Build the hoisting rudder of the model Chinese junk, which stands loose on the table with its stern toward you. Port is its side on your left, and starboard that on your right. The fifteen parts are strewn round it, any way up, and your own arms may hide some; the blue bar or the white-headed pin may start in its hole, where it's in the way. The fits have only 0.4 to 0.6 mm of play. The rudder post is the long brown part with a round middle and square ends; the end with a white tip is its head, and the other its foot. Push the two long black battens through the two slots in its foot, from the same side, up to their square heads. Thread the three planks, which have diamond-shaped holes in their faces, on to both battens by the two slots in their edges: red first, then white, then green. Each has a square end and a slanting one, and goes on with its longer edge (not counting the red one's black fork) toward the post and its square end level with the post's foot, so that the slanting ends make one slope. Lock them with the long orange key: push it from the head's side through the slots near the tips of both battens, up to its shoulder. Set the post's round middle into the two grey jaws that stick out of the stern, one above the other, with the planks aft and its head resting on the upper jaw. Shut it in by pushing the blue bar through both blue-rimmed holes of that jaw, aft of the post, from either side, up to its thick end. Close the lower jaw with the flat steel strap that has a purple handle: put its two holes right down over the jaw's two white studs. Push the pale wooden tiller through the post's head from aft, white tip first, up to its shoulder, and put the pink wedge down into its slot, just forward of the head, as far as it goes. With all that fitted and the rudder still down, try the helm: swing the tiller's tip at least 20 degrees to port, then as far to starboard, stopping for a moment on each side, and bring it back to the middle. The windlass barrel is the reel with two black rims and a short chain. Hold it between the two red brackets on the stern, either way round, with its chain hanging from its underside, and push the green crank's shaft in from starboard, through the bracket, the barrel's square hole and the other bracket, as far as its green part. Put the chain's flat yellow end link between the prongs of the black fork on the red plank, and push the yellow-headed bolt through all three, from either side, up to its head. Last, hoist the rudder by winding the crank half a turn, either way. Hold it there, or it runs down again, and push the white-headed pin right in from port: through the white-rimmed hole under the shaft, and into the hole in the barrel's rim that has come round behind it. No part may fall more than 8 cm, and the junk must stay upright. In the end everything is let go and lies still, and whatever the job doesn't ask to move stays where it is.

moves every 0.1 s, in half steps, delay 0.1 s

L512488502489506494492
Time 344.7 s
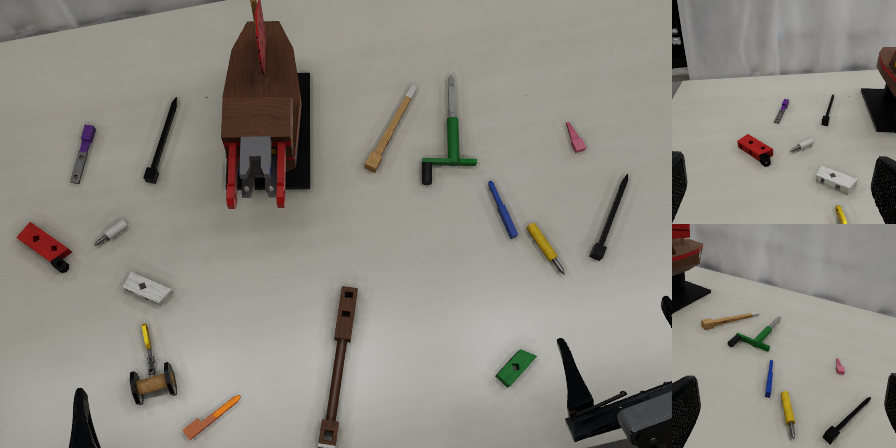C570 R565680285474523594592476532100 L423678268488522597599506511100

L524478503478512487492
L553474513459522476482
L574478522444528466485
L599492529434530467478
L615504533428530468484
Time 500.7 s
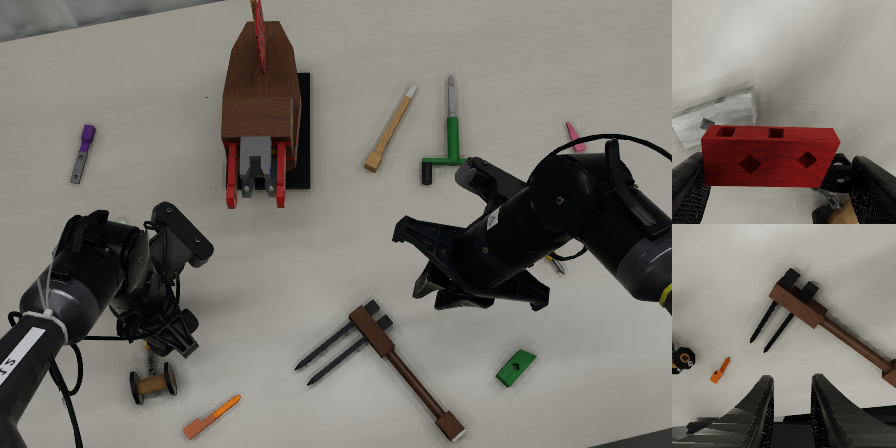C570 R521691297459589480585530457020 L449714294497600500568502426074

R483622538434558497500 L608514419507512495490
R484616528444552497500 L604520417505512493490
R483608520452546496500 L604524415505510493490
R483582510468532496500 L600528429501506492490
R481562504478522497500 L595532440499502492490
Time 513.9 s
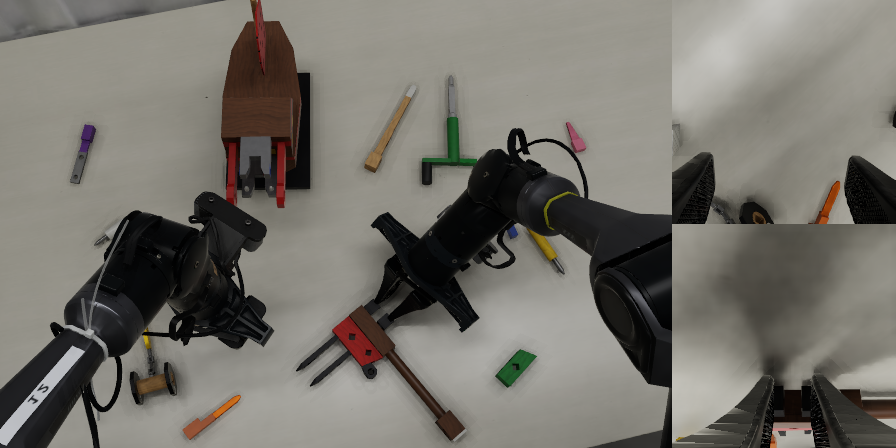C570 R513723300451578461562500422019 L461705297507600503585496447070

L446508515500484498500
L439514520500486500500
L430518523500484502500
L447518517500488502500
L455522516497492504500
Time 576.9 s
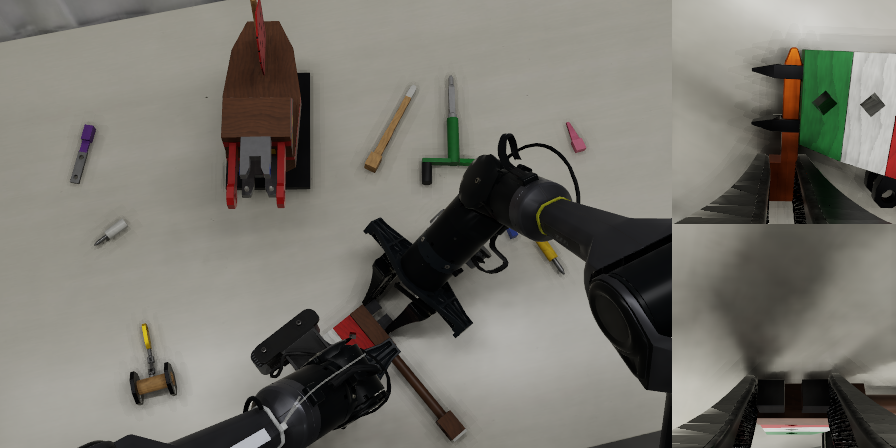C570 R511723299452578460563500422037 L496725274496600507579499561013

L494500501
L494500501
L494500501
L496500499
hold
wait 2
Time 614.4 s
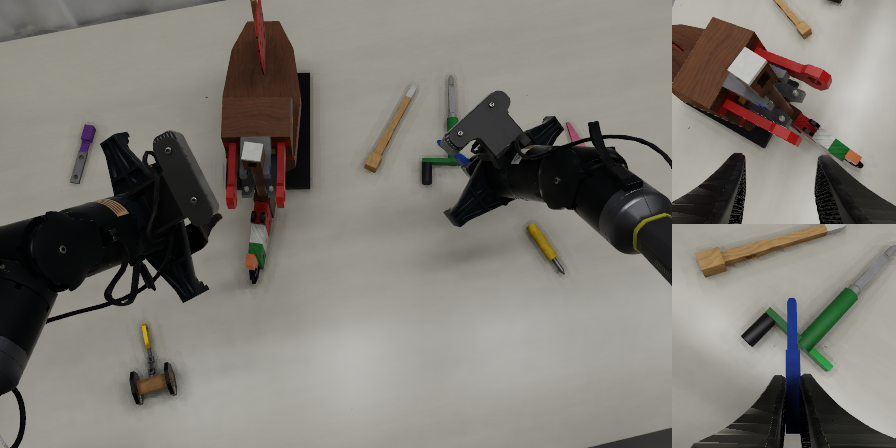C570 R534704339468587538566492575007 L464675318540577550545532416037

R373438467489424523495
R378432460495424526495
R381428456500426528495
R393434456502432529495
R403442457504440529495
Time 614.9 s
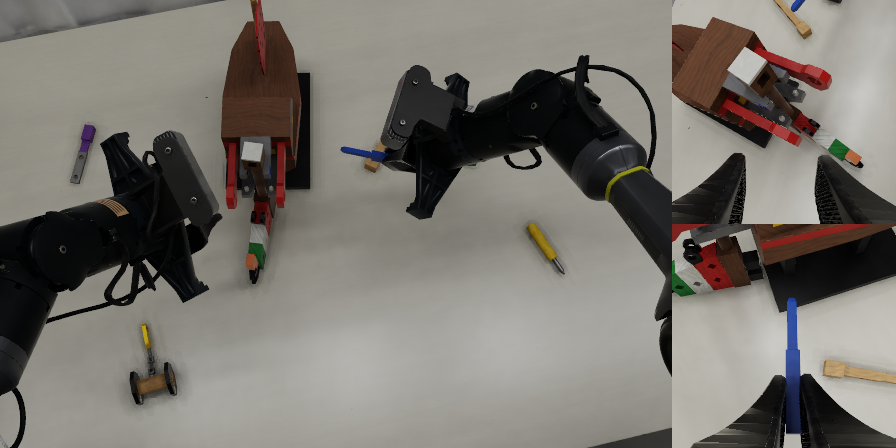C570 R509689335440579513521500598007 L464675318540577550545532416037

R422466463503456523495
R437484471502468516495
R464496481499482508495
R483502488497492504495
R495502493
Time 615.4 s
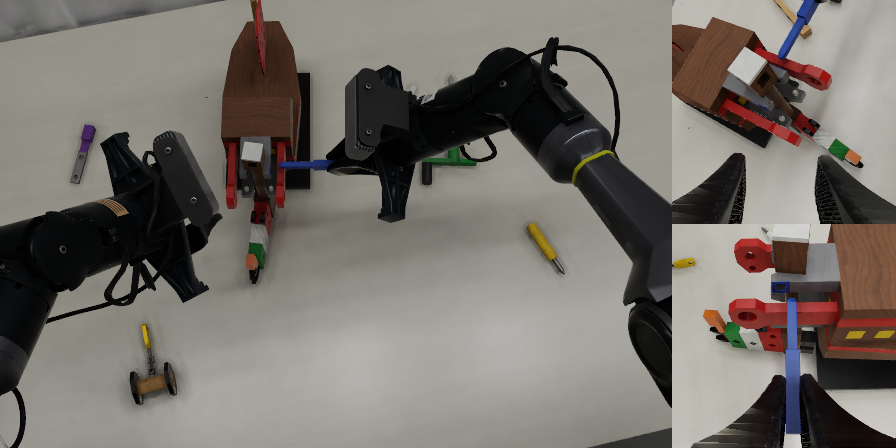C570 R498685330430572502500498600007 L464675318540577550545532416037

R499502494
R499502494
R499502494
R499502494
R499504496
hold
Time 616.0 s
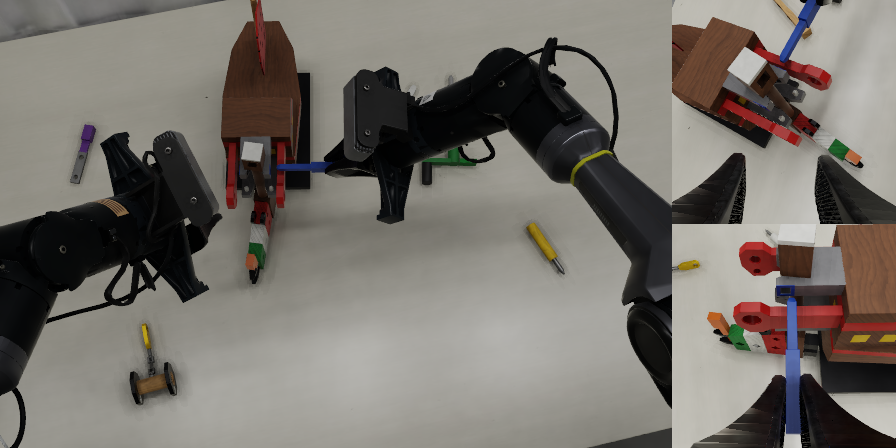C570 R497685330430571501500499600007 L464675318540577550545532416037

hold
hold
hold
R496500497
R492500497
R494500497
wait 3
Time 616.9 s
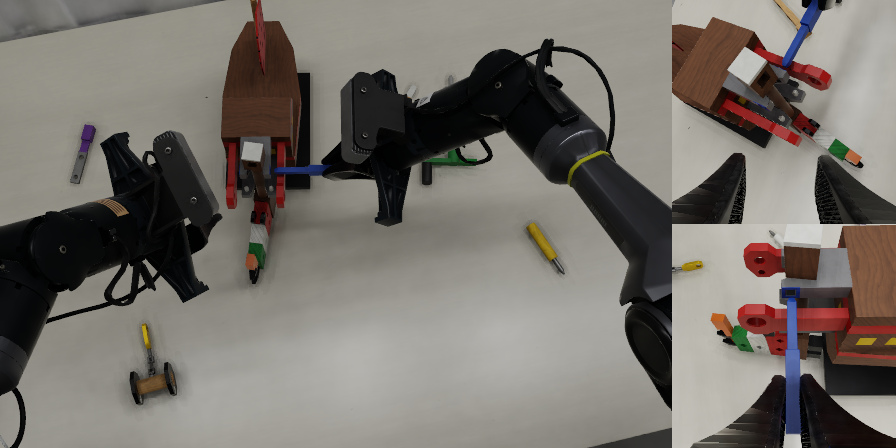C570 R497685329430571500499499600007 L464675318540577550545532416037

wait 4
R498500502
hold
R498500502
R498500502
R496500501
R494500501
R494498503
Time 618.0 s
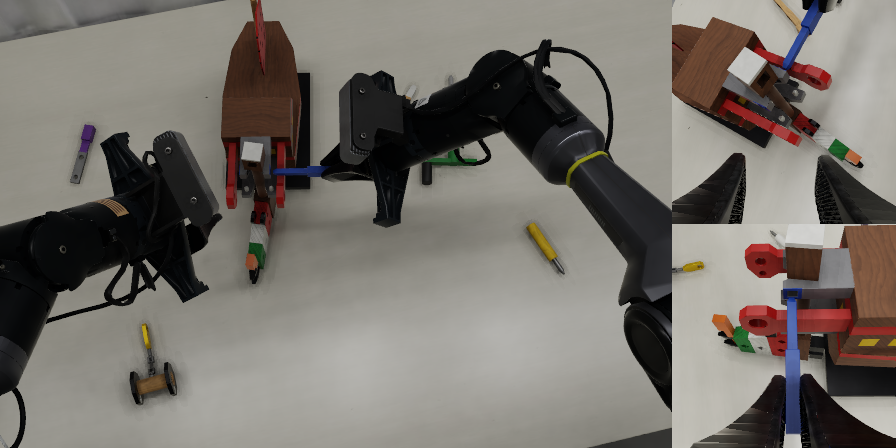C570 R496685329430571499499500600007 L464675318540577550545532416037

R490498503
R485498504
R483498504
R488498502
R494500501
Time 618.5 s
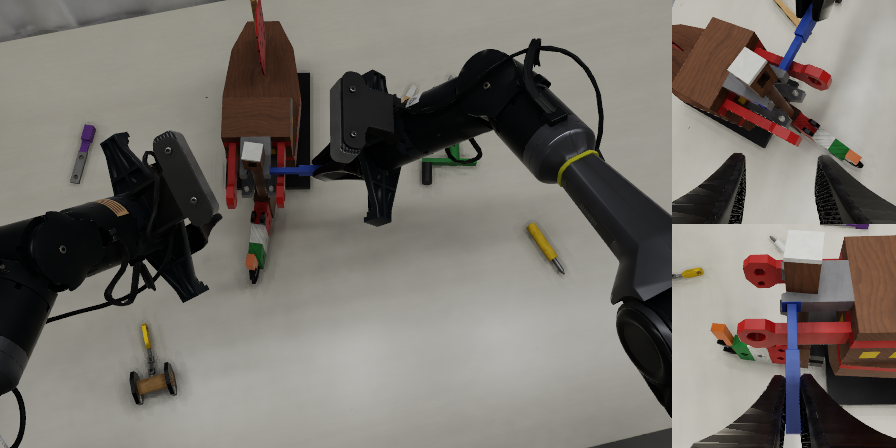C570 R493685329430571499499500600007 L464675318540577550545532416037

hold
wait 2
R496500503502498500495
R490502503
R486500502
R484500502
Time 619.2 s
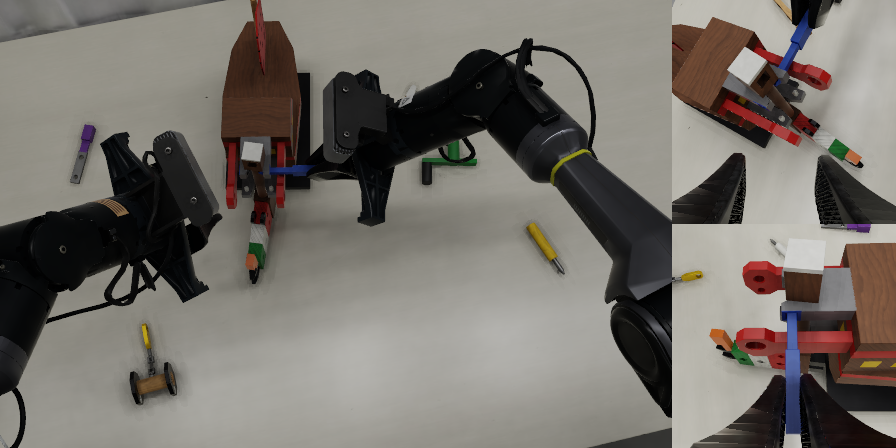C570 R492685329429571499498500600007 L464675318540577550545532416037

R484500502
R488500502
R488500502
R488500502
R486500502
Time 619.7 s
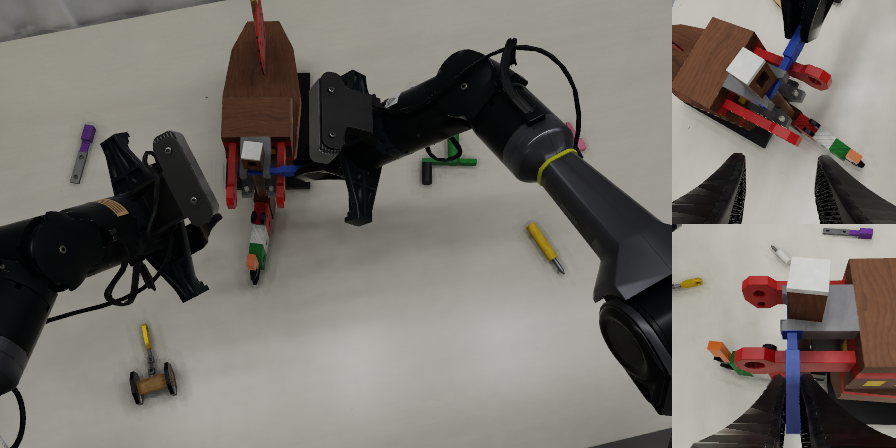C570 R488685329429571499498500600007 L464675318540577550545532416037

R490500503
R492500503
R494500501
R496500501
hold
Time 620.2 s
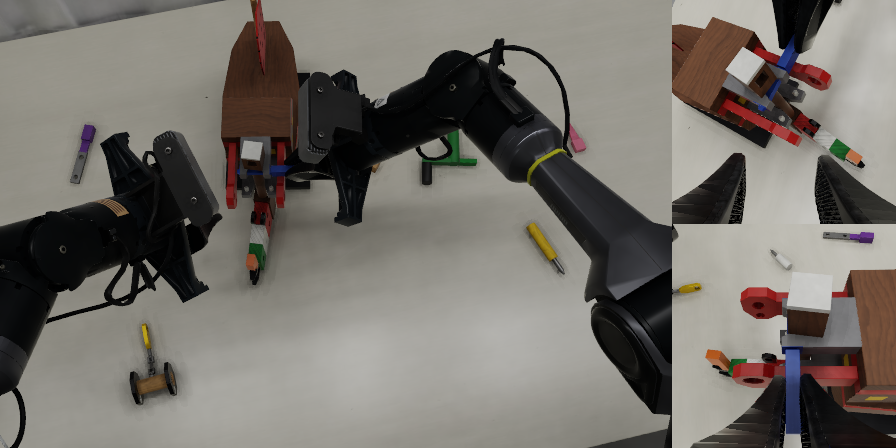C570 R486685329429571499498500600007 L464675318540577550545532416037

hold
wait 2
R502500502502502500514
R500500502502502500507
hold
hold
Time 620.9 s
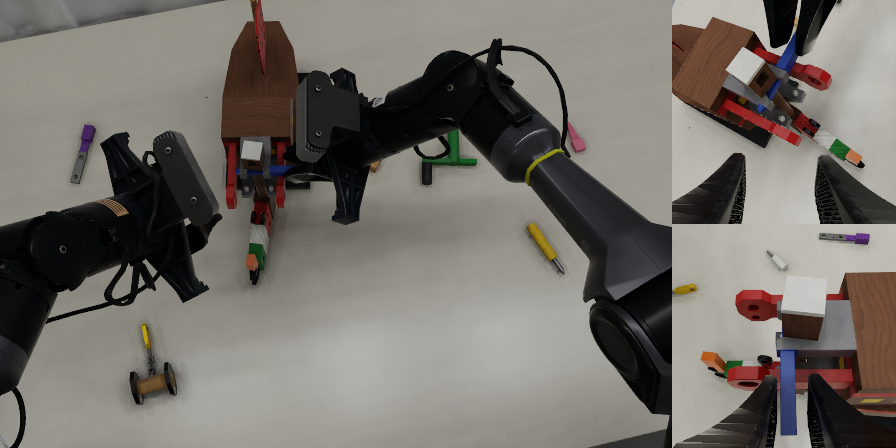C570 R486685330429571500499499600014 L464675318540577550545531416037

R503502496
R503502496
hold
R508490497 L493480507500498498500
R516480498498498500500 L486460512500494498500
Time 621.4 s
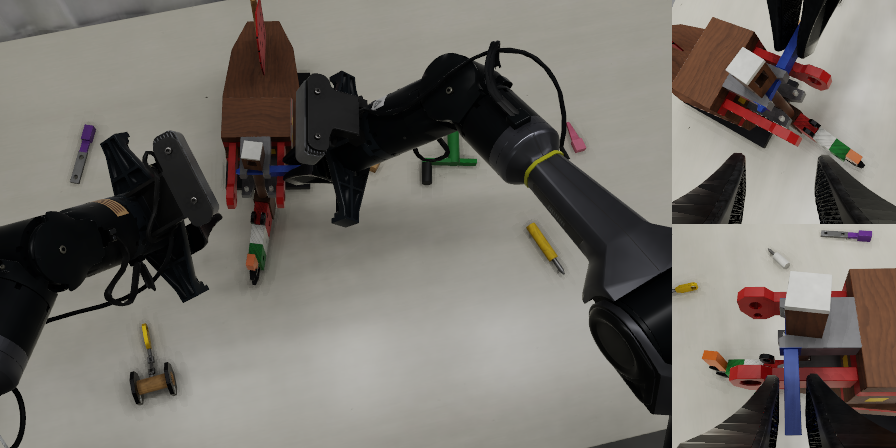C570 R486686329430571500499500600014 L464675318540577550545531416037

R533458494498502500509 L460470543488478496500
R549438494500506498509 L436488572476464499500
R556420485501516494523 L418520584468456500494
R556414475501526490519 L411540581466454501494
R542434473499528490508 L410554573469454502495
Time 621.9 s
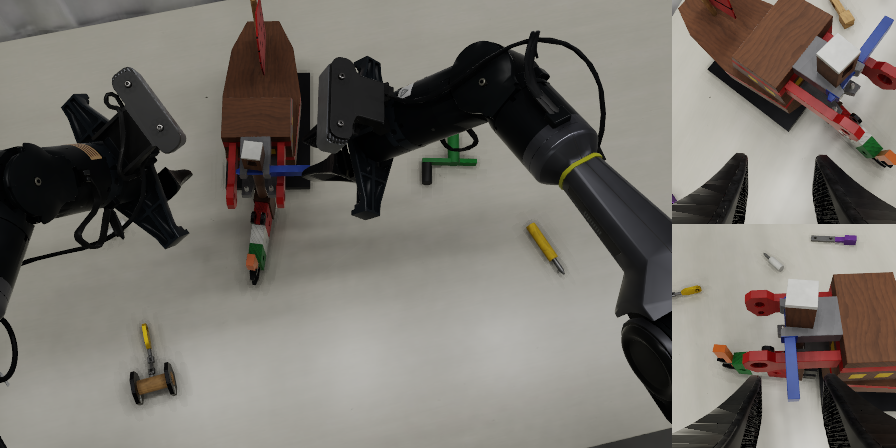C570 R495672327432573508509498600040 L450677332529585544567515427032

R525456477499528490500 L408558568471454502500
R512480485499516494500 L405562562473454505500
R505494495501510496500 L404564556473454505500
L403568548475454505500
R504498503 L404572542475454505500
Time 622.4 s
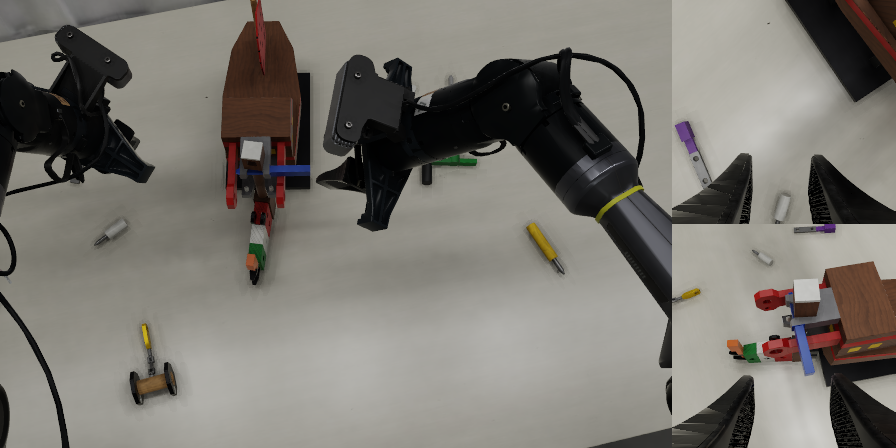C570 R497668324436576513517498598040 L433691343516593533586503448030

R504496503 L405576532477454507500
R502494502 L406580526477454507500
R502496502 L417576515479462507500
L428572509479468507500
L451556502485478506500
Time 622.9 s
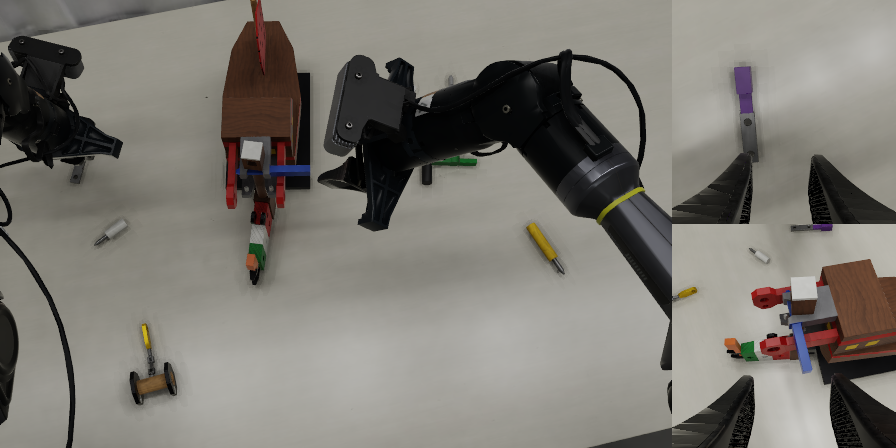C570 R497668325436576514518497598040 L416710347506598518597499476030

L470542498489486505500
L484520500496494503500
L489502505
L491490507
L493488507
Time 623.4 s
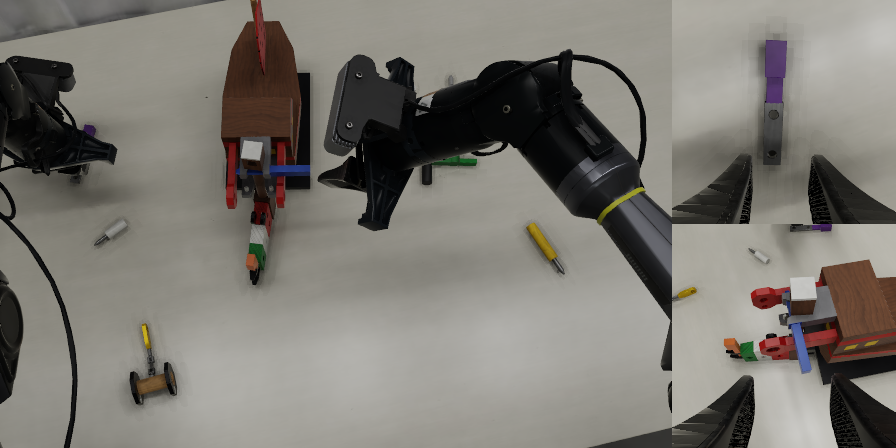C570 R497668325436576514518497598040 L413717346504599513598498482030

L493490505
L493490505
L493492505
L496492503
L498494502
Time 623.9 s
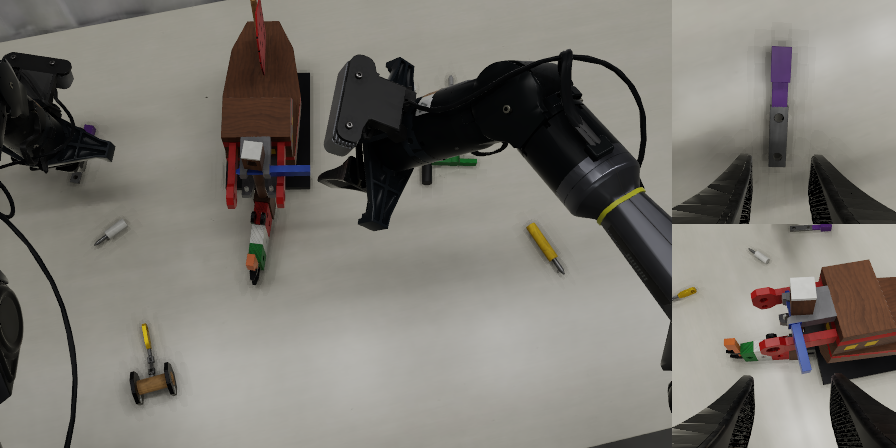C570 R497668325436576514518497598040 L412716347503599514598499482030

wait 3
L500510502
L499524504
L500522502
L500530502
L500534502
L502536502
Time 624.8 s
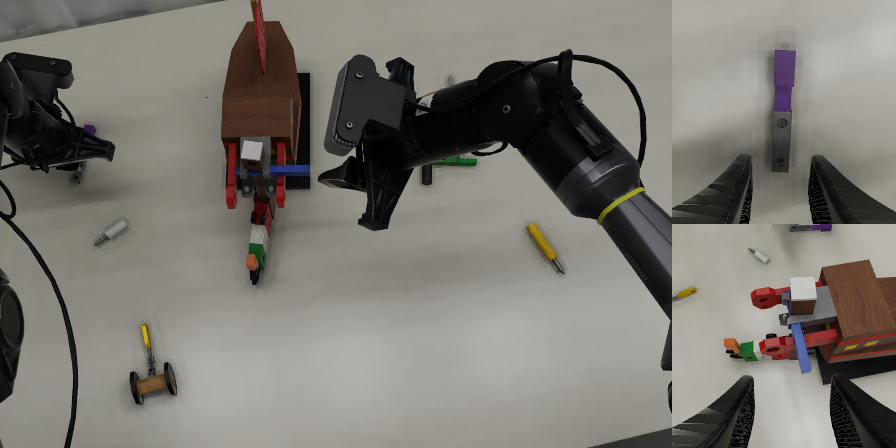C570 R497668325436576514518497598040 L412718347503599514598500482030

L500530500
L502530500
L502530500
L502532500
L502532500
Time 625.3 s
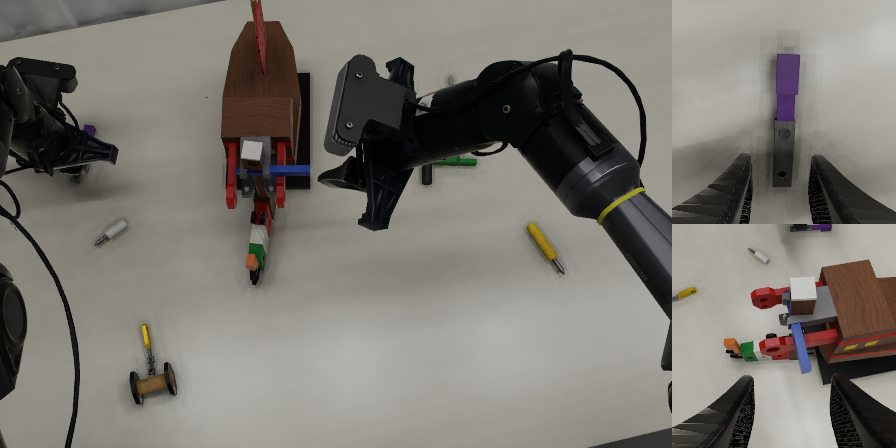C570 R497668325436576514518497598040 L412721348503599514598500482030

L502526498
L502522498
L502516498
L502516498
L504514499
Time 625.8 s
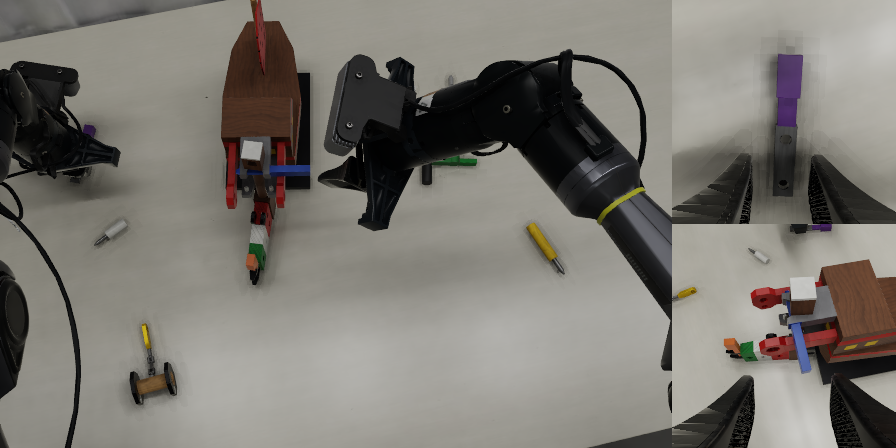C570 R497668325436576514518497598040 L412723348503599514598500482030

L502514498
L503512496
L502508498
L502504498
hold
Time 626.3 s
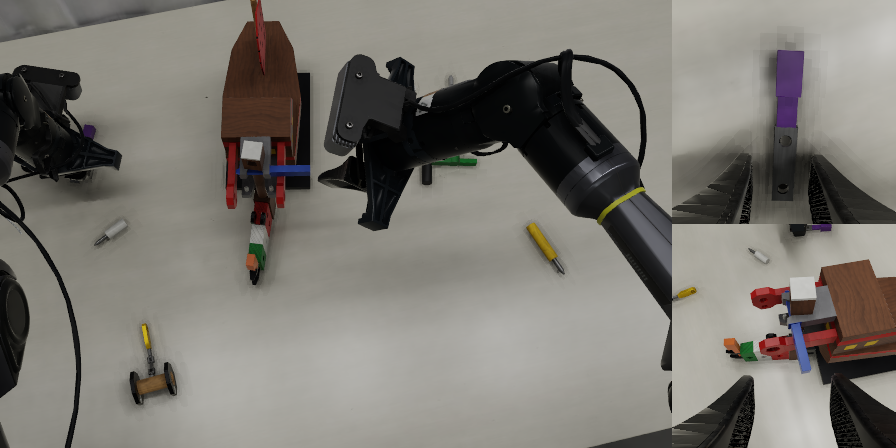C570 R497668325436576514518497598040 L412725348503599514598500482030

hold
hold
hold
L500498500500502500470
L500498500500502500470
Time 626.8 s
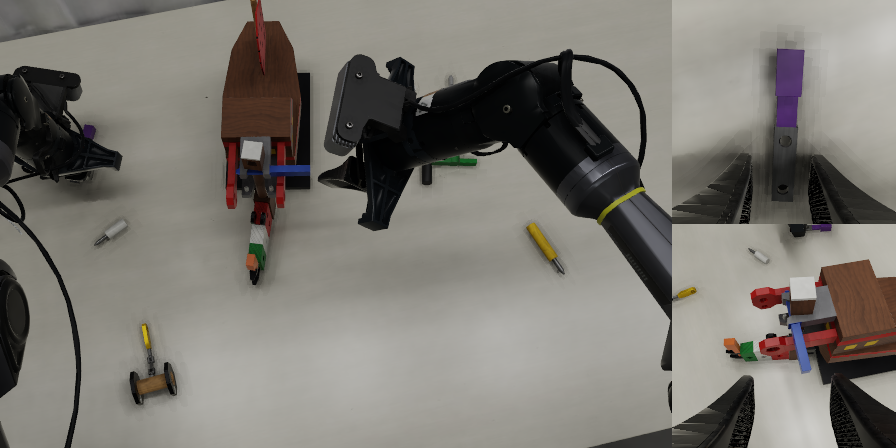C570 R497668325436576514518497598040 L412725348503599514598500482015

L500498500500500500485
L500498500500500500489
L500498500500500500489
L500498500500500500489
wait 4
R503476496506496503500 L500488500
R507450493510494503500 L500476500
R523416479518490500500 L518444484504506499490
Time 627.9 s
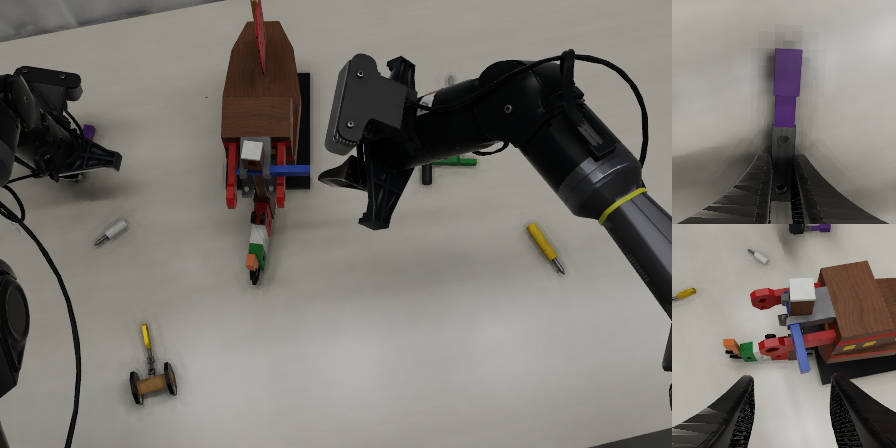C570 R497665325435575515518495598040 L412725348503599514598500482012

R537394465523486497500 L536414469506512497490
R551390450531488492494 L558398459516520500490
R556392443536492491494 L580400456522526503490
R554408426542492487493 L594406458529530506490
R550424410545490484495 L598410463537534511490
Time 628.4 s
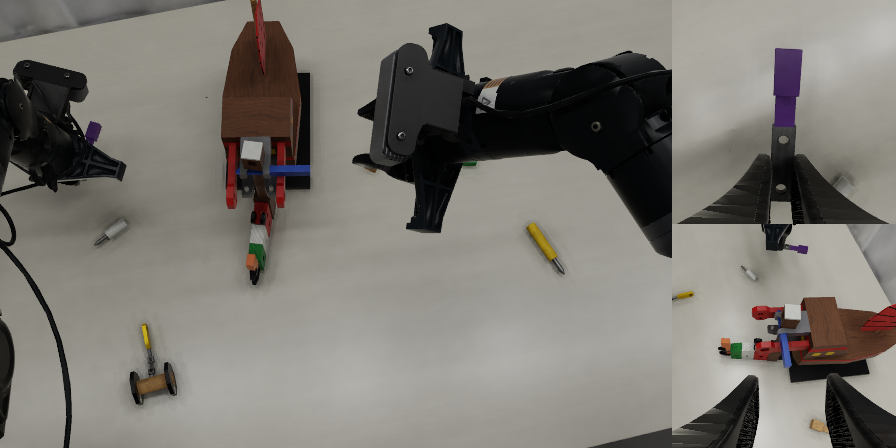C570 R507641317436571530512471595033 L422706339503597522595504469012

R550444396547486482494 L598412463545538514490
R550452394549484482495 L596412462550540517490
R554460394550482485495 L594414460554542517490
R558466395552482487500 L594414460556544518490
R555480390552474491500 L595416456558546516490
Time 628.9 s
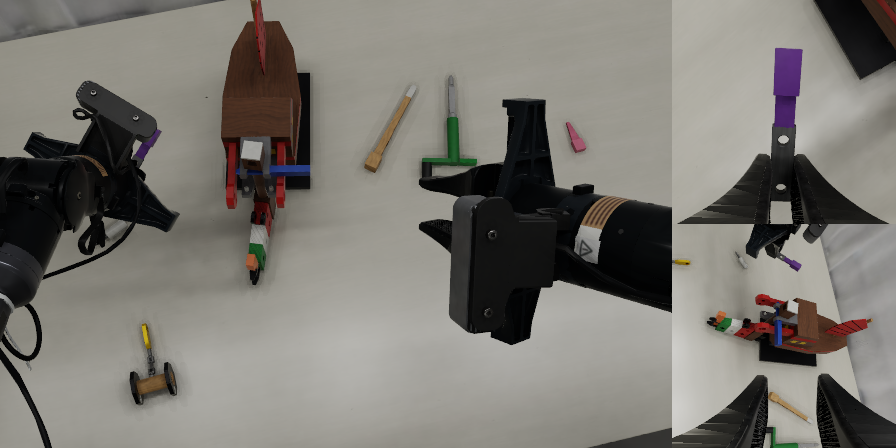C570 R518628293438563547496438578025 L443688329505586551582526449012

R551492388553468493500 L597414454561548512490
R517520403536466499500 L598416448564548506490
R485544419522466503500 L598414446564550502490
R470552450507476505500 L599414440563552498490
R470550468499484504500 L597414436563552494490
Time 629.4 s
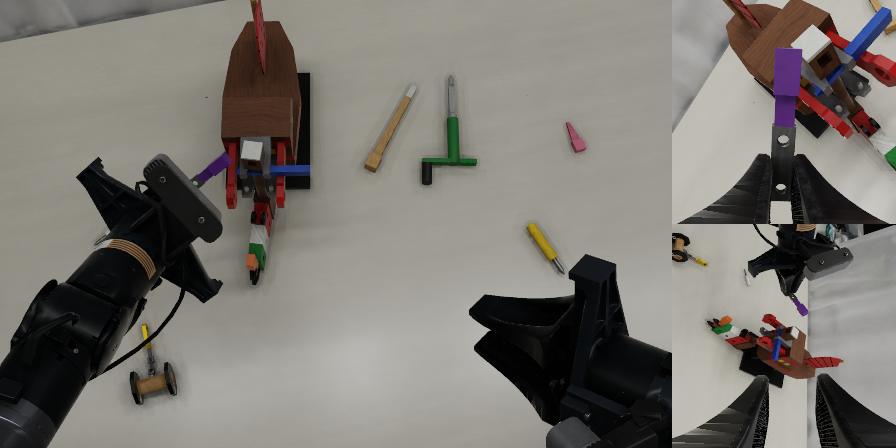C570 R522631272426550545481420557025 L462671317523559577560554441012

R480532485500492502500 L598416430562556490490
R489516492 L599418426560558486490
R494506499 L606424419553564481490
R496506499 L611430412547570480490
R496506499 L613440410535574478490
